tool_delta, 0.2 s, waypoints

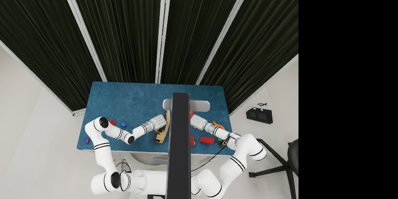R 332 1138 392, 1 100 1, -83 0 56, 45, tips -9 69 134, -8 135 140, -15 90 84, -33 89 79, -52 94 76. L 85 1112 380, 10 99 6, 84 -11 52, 55, tips -7 56 137, -6 131 145, 5 84 86, 23 85 82, 42 91 79. Camera 1268, 1 88 48, 100 -1 0

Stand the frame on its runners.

R498500500500500499506t500500500i500500500 L506500516514529502508t500500500i500500500m500500500r500500500
